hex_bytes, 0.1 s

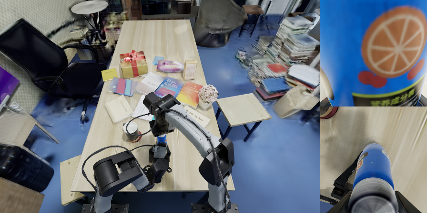R -6 675 389, -6 99 13, 95 1 31, 41. L -7 812 384, 15 25 96, 99 1 -15, 62. Camera 877, -1 78 63, 100 2 0

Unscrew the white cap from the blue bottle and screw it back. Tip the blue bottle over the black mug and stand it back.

8027FF7F38538045A5FFF800800800800800800C75
